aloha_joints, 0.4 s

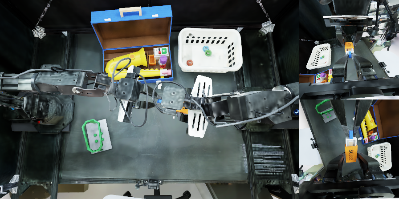R joints 13 -9 -4 -15 82 24, -37 -87 319, 18 39 -90, 97 -20 11, 35. L joints 0 -11 15 -22 22 28, -25 -23 342, -15 -90 -41, -98 19 -8, 8. Camera -136 -5 860, 22 2 -98, -1 -100 -2
[0.003, -0.190, 0.254, -0.377, 0.388, 0.497, 0.14, 0.223, -0.149, -0.068, -0.268, 1.423, 0.414, 0.59]

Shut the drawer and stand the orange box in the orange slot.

[-0.005, -0.136, 0.222, -0.374, 0.359, 0.489, 0.00, 0.223, -0.149, -0.068, -0.267, 1.423, 0.414, 0.00]
